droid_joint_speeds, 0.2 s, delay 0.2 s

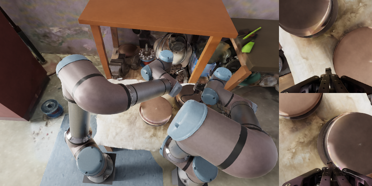R joints 58 -98 131 -123 -89 81, 386 -343 112, 0 1 -100, 92 -38 0, 0. L joints 43 -70 100 -120 -92 -114, 491 -87 115, 0 -2 -100, -92 39 -1, 0. Camera -119 42 951, 57 1 -82, 5 -100 2

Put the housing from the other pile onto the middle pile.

[-0.07, 0.10, -0.09, -0.01, 0.00, -0.07, 1.00, -0.04, 0.10, -0.16, 0.07, 0.03, -0.06, 1.00]
